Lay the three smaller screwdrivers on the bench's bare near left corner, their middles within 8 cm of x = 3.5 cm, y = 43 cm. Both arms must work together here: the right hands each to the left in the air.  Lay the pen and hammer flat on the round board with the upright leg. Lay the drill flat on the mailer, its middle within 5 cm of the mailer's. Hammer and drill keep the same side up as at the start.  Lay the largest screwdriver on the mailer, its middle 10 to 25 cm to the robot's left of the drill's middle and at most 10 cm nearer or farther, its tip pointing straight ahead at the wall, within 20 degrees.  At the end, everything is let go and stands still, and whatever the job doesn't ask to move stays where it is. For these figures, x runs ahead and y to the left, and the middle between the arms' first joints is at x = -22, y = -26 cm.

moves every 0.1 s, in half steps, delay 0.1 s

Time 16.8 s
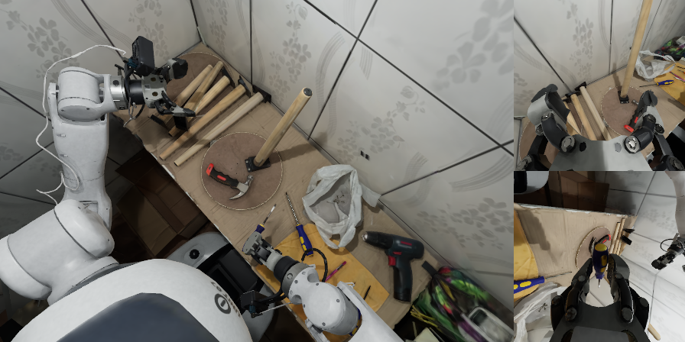C574 R494668251440564548445423533027e569583166 L464628340597520516516503401121e385662269

L572440415497540502500e450434565
L572450402492544506500e453422568
L568460392487544509500e458410572
L562474387480542517500e464400570
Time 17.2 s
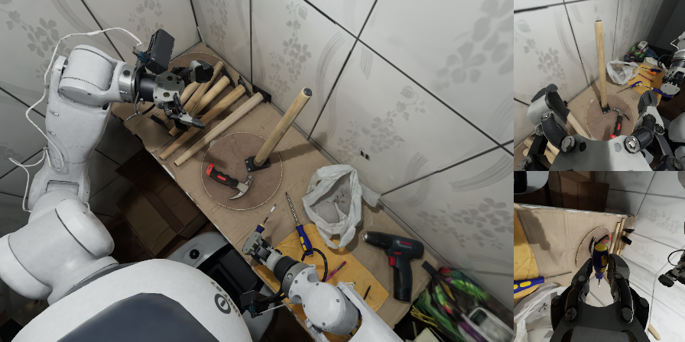C574 R494668251440564548445423533027e569583166 L479615322597519487486499401121e375648282

L556488382476542522500e473390569
L550502384471538525500e482382564
L543516388467530533500e493378559
L536530396465524540500e504372554
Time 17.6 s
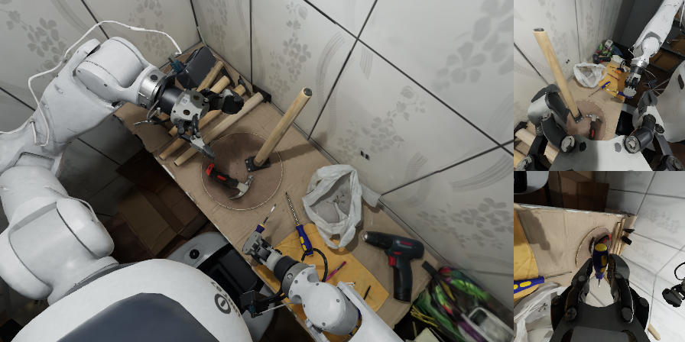C574 R494668251440564548445423533027e569583166 L490611299586526456462476411121e370626295

L529540406464518543500e516370547
L524554419463512548500e528370539
L519564430466504552500e539374531
L514572441469496554500e548382522
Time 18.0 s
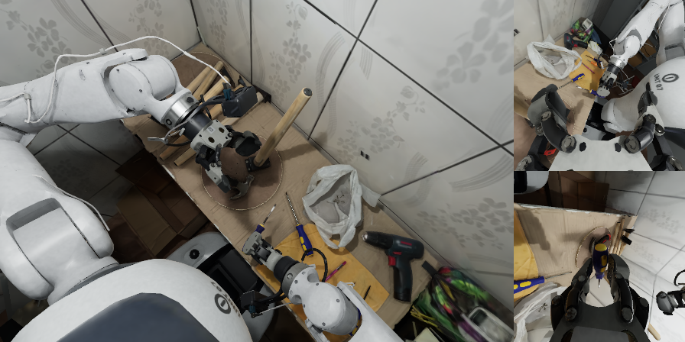C574 R494668251440564548445423533027e569583166 L496618281571535439465442426121e374600304

L506574457474490553500e553386512
L501578470478486552500e561392506
L494586482484482553500e566404500
L489588491487480551500e567414494
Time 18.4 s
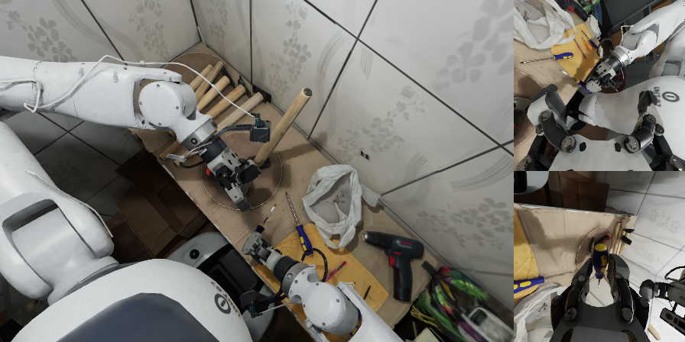C574 R494668251440564548445423533027e569583166 L498633273561547437497422438121e385578306

L483582497492480547500e565426491
L479576505496480542500e562436488
L477568509499480537500e556446485
L475560513500482532500e548458485
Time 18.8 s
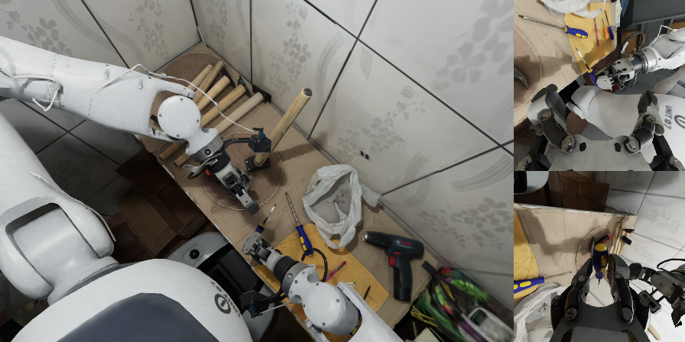C574 R494668251440564548445423533027e569583166 L496648273554562443530422445121e397563305

L478546511501486526500e541468488
L483534510501490519500e530478491
L488520504501494512500e518488494
L494510502e506496498
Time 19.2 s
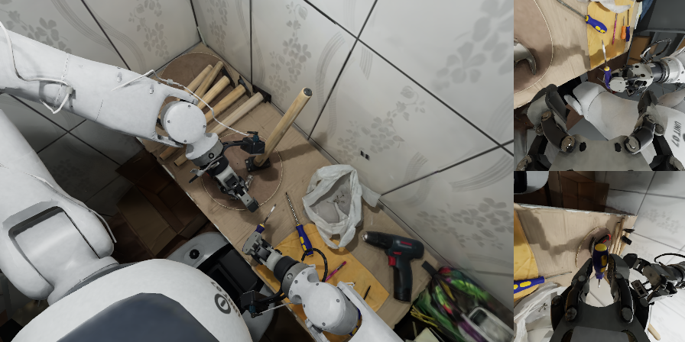C574 R494668251440564548445423533027e569583166 L492656275548570448547429448121e404557302

L497504500
hold
hold
hold
L515512494500490500460
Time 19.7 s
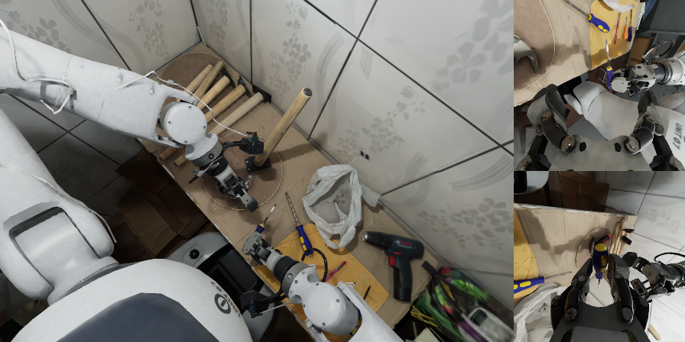C574 R494668251440564548445423533027e569583166 L492657276548571448548430448121e406557302

L532520487501480502460
L546532475500476503460
L556540468498474501460
L544538469498480501460
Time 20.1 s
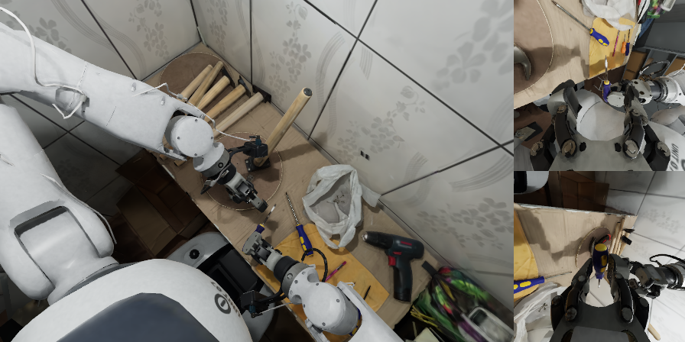C574 R494668251440564548445423533027e569583166 L500661274556571457556430456071e411558304

L532532470498490501471
L524526478497494500487
L518520484
L516516491
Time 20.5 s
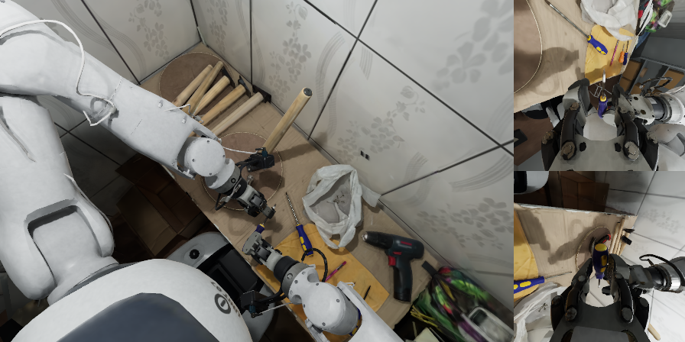C574 R494668251440564548445423533027e569583166 L506667269559571461560430462035e420561307

L514512492
L508506494
L503500498
hold
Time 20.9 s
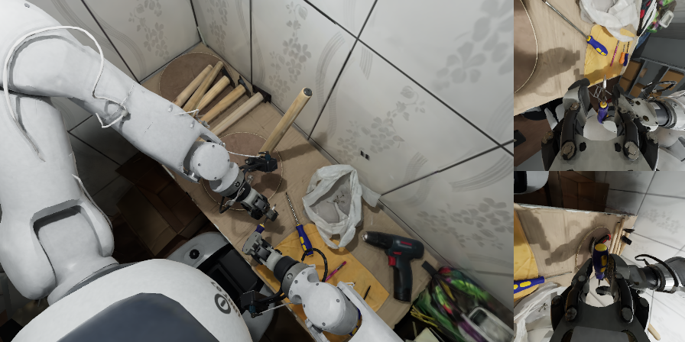C574 R494668251440564548445423533027e569583166 L508670268559571461560430462035e424563308

hold
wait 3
L503500500500498500465
L503500500500498500465
L500500500500500500478
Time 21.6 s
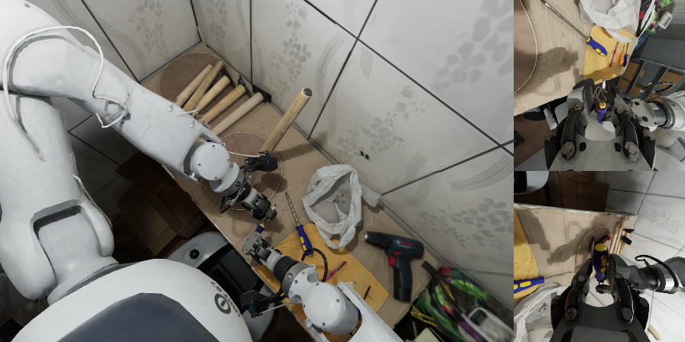C574 R494668251440564548445423533027e569583166 L509669268559571461560429463014e424563308

hold
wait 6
R500500500500500500517
R500500500500500500517
R500500500500500500515
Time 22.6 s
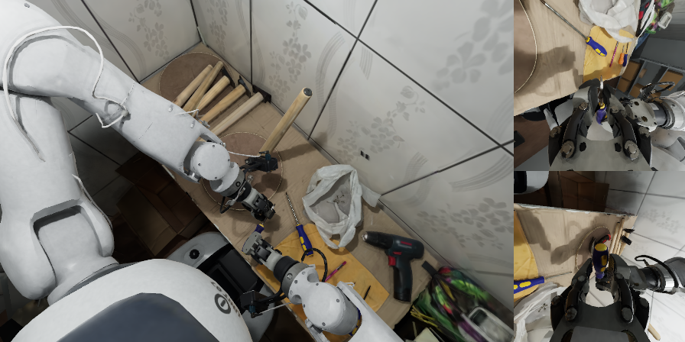C574 R493668251440564548445423533034e569584166 L508669268559571461560430463005e424563308

L503498498
L503498498
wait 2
R507494495
R513488491
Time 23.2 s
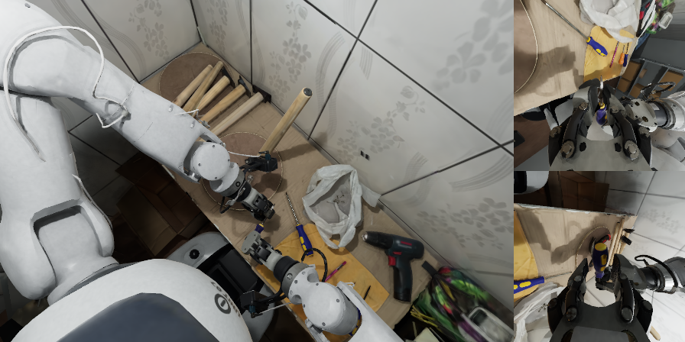C574 R494668251440564548445423533043e569583166 L508669268559571462560430463005e424563308

R520480483
R523478481
R536484472497500495500 L477496516
R549492462494500492500 L456494531501500502496
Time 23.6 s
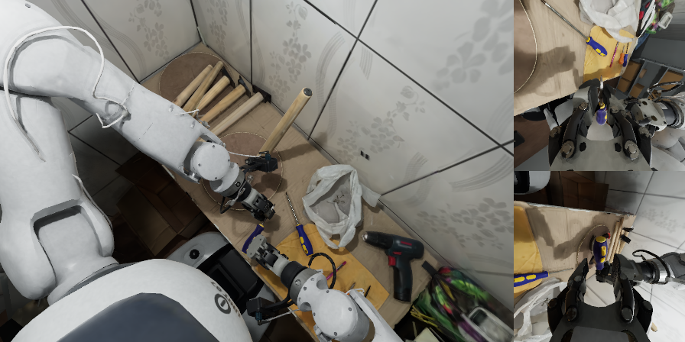C574 R498665248440564547444424533043e569582159 L508669268559571461560429462005e422562308

R564506452491502487500 L428490561506500505496
R574518442486502483500 L408486578510502507496
R579526439484502482500 L402484594511500509496
R580528440485502479500 L402486597511498509496
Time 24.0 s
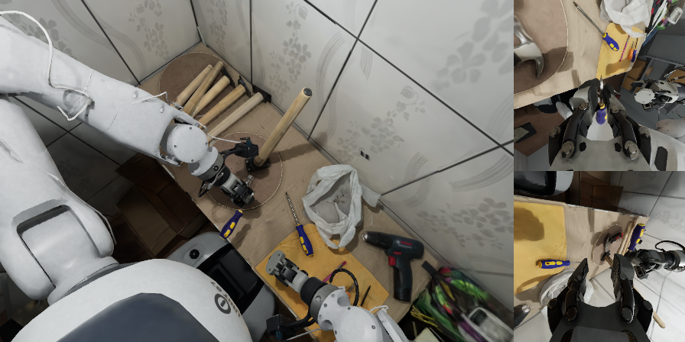C574 R511667237447574541437433539043e567579147 L492668279554575462562434458005e408559304

R580532440484502477500 L407488603514498510496
R579532442484502477500 L407490603514500512496
R580534440482502478500 L406492606515502514496
R580534440481502477500 L405496607518502514496
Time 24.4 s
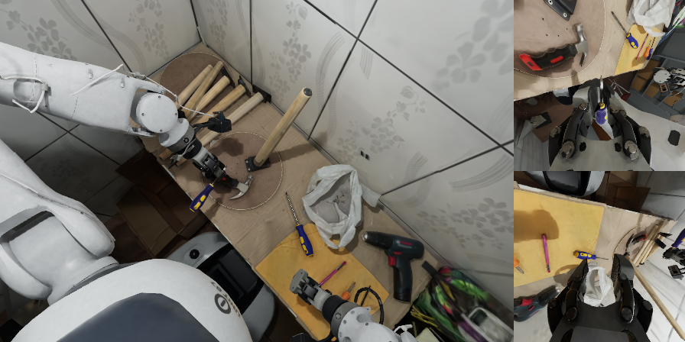C574 R527674224460586532428449546043e563577138 L473666298547582468566443451005e398553296

R580532440481502477500e490498475 L403500606518502514496
R579532439481502477500e490498480 L403502606516502516496
R577532440484502477500 L403504606516502516496
R579534439481502477500 L403506606516502516496
